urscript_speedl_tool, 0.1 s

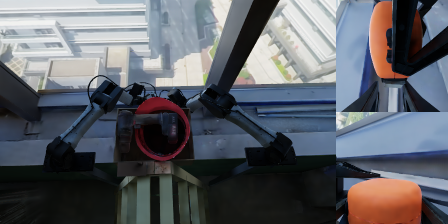R -7 1176 555, -53 77 35, 83 56 2, 75. L -60 1204 565, 79 61 2, 3 -2 -100, 31. Camera 1351, 1 92 40, 100 -1 0

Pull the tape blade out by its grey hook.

speedl(in_tool([0.000, 0.000, 0.000, 0.00, 0.00, 0.00]), a=5) # right
rq_move(71) # right
speedl(in_tool([0.000, 0.000, 0.000, 0.00, 0.00, 0.00]), a=5) # left
rq_move(178) # left
